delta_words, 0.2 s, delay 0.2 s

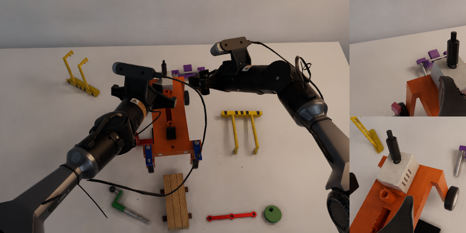R 75 600 494, -59 62 52, 80 34 50, 74. L -51 590 469, 24 44 86, 97 -2 -26, 23. Camera 813, 0 84 54, 100 0 0

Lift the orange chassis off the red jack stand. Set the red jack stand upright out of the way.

R left 21 near 21 tipnear 2 cw 5 tipright 6 open 11 L left 39 down 24 near 28 tipnear 1 cw 7 tipleft 5 open 8
